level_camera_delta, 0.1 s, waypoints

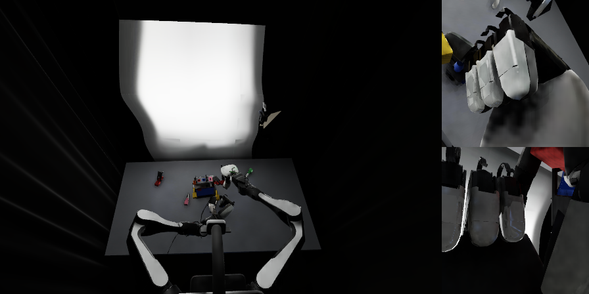R 48 1103 588, -53 84 -8, 14 0 -99, 22, tips 31 98 74, 33 50 79, 25 75 10, 40 75 -2, 55 74 -17. L 9 1098 485, -29 70 66, 95 13 27, 21, tips 35 -96 69, 35 -48 71, 16 -73 11, 30 -72 -4, 44 -72 -18. Camera 1192, 2 79 62, 100 -3 0

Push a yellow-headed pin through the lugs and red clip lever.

R496498500499500500478t500500500i500500500m500500500 L499500504500499501479t500500500r500500500
